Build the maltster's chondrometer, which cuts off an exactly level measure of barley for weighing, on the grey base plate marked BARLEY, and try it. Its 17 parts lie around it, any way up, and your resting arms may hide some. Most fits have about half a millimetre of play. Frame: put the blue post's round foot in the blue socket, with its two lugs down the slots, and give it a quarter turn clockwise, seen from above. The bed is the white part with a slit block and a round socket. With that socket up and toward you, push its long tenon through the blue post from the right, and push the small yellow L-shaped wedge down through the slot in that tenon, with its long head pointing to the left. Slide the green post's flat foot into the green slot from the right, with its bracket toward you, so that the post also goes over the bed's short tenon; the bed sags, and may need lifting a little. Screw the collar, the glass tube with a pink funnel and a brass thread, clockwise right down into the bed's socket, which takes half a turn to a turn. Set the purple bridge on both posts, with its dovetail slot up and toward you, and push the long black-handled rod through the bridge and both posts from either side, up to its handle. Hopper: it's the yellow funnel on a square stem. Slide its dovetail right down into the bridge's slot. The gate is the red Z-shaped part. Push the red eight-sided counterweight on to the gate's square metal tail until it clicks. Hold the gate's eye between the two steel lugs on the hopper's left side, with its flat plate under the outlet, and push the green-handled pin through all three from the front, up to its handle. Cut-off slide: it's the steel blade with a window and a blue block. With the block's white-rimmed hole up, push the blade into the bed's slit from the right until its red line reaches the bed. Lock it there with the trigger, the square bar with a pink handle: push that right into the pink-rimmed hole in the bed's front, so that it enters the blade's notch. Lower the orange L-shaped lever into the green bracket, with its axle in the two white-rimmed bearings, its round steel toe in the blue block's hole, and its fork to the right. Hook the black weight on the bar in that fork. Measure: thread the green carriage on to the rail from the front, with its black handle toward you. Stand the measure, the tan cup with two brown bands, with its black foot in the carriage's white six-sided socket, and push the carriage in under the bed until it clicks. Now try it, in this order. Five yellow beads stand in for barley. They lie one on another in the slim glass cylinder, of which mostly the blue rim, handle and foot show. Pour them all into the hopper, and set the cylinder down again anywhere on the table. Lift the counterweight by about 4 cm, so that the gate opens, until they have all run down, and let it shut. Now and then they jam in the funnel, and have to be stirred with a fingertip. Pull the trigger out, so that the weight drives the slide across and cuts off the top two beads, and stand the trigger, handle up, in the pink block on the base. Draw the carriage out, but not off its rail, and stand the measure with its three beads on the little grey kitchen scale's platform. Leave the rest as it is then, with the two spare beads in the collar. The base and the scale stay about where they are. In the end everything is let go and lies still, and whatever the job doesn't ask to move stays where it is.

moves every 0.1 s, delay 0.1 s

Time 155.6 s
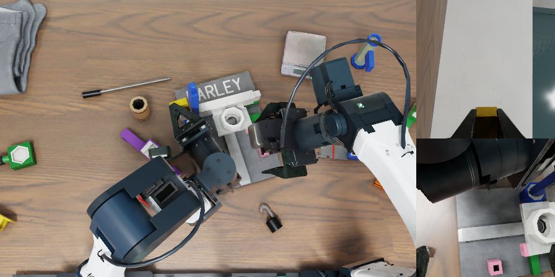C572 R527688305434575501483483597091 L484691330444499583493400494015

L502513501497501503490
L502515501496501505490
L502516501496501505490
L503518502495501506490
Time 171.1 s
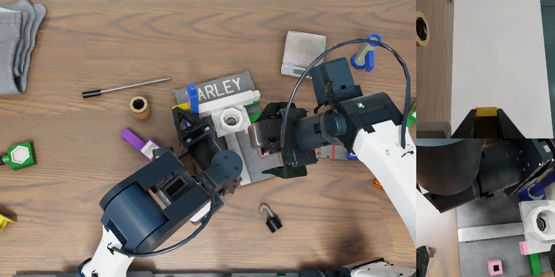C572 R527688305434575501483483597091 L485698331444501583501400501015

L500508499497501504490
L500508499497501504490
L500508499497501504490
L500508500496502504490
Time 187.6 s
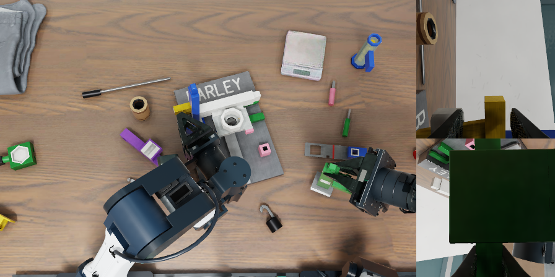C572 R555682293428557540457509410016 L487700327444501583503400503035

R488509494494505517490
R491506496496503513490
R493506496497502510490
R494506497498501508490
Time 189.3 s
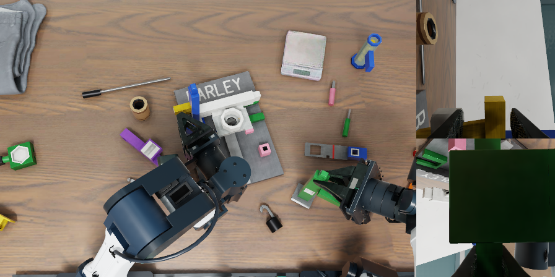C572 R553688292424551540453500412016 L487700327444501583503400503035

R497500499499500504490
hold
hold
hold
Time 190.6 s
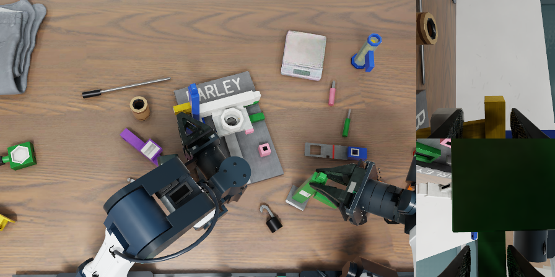C572 R552688292422547540453498412028 L487700327444501583503400503035

R511497495
R514492494502499497500
R515486498507497495500
R514486500510496494500
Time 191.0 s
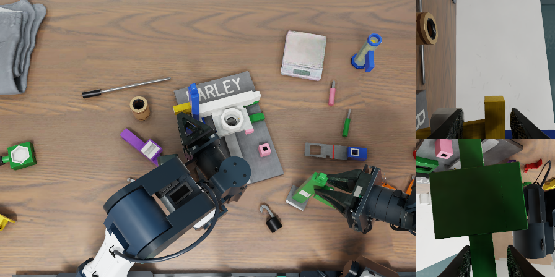C572 R555688288422548539450489414028 L487700327444501583503400503035

R513488501510496494500
R511490500509496494500
R510490500508496494500
R510491500507497494500
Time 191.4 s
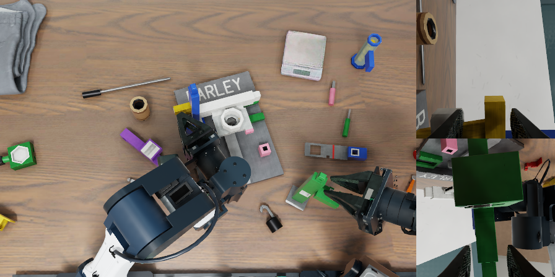C572 R558685287422547540451492413028 L487700327444501583503400503035

R510491499506497494500
R509493499505497495500
R506494500505497495500
R504496501504497495500
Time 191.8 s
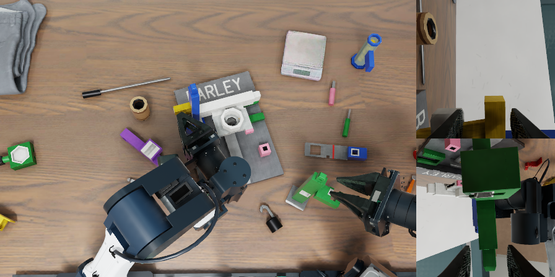C572 R560684287422547541451494413028 L487700327444501583503400503035

R503495501503497496500
R503495501503498496500
R503496502502498497500
R502497501502499497500
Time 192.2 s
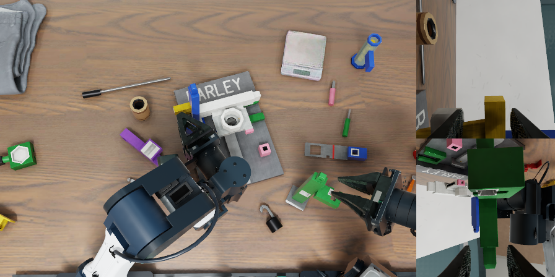C572 R561683287422548541452498412028 L487700327444501583503400503035

hold
hold
hold
hold
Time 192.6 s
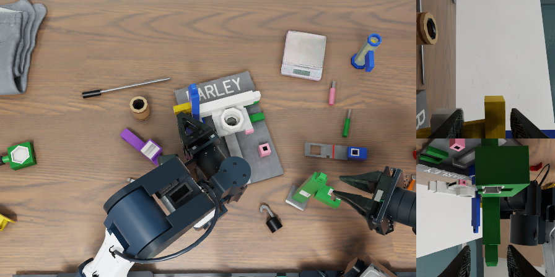C572 R561683287423549540453499412028 L487700327444501583503400503035

hold
R512499506500495494540 L505497497497506504500
R524499512500489489540 L509495494494512508500
R530505514501484485518 L512494491492517512500
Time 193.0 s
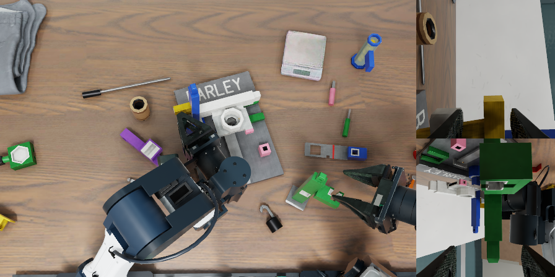C572 R565681290424554536458501409067 L488698326448502585506400506035

R528512509501480484500 L516495490491520514500
R523518503501478485500 L517496491490521516540
R520521500500476486500 L518496491490522516540
R515524499500475488500 L518496492491522516534
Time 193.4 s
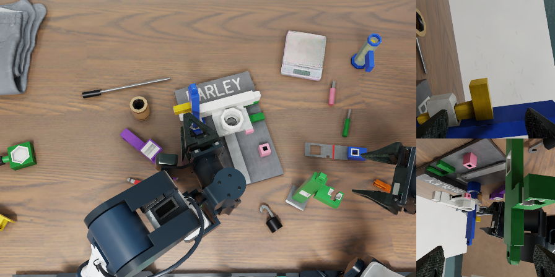C572 R572684293426563524474506404067 L491696323462503592520403512075

R511525499499474489500 L519497492491522516516
R507526500499473491500 L520499492491522518507
R506527501499473493500 L520498491491522517500
R503527503499472494500 L520498491492522518500
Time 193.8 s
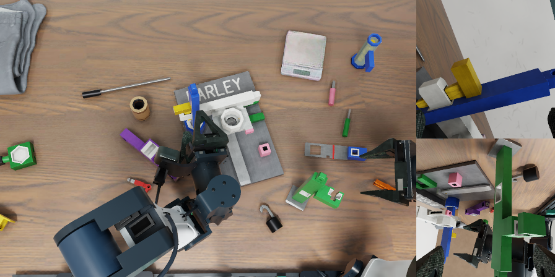C572 R575691294428569504501506400067 L496694321480508598538409515090

R501527504499472495500 L519497490492522517500
R498526505500472495500 L518499491493521518500
R497525506500473496500 L518499491493521517500
R494524506499473497500 L518500491493521518500
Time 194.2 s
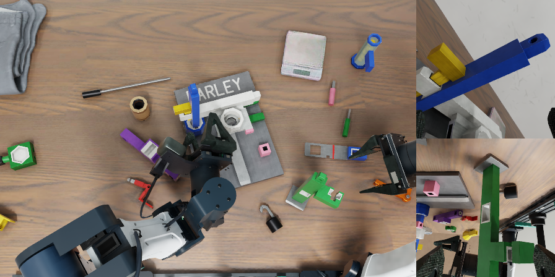C572 R574698296433572483529504404067 L500692319497514599556418513090

R492524506499474498500 L518499490493521518500
R489523504498474498500 L518498490494521517500
R487521504498474498500 L518497491494521517500
R484519503498474498500 L519496492495522516500
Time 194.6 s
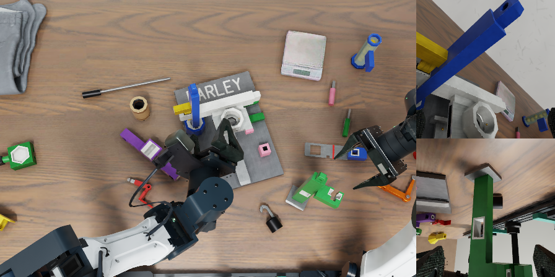C572 R569704298441572464554502416067 L504691316513524596573432507090

R482518501498474499500 L521492493496522515500
R481516498497475499500 L521488495496521514500
R483514496497478499500 L521487496497520512500
R488511495497483499500 L518487497498516508500
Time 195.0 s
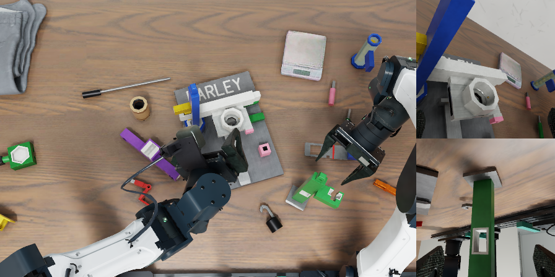C572 R563708299453573450574502433067 L508690313527535590584446496090

R490509495497486499500 L516489497499514507500
R491508495496488500500 L514491498498513507500
R491508495496489500500 L512490499499512506500
R492508495497491500500 L511489499499511504500
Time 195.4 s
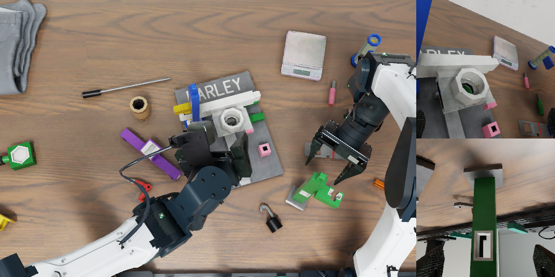C572 R559709298460572444582501443067 L511689312535541584587453487090

R493507496497492499500 L511489499499511505500
R492507496497492499500 L511489498499512505500
R492507495497491499500 L512488498499513505500
R494507495496493499500 L510489499499510504500
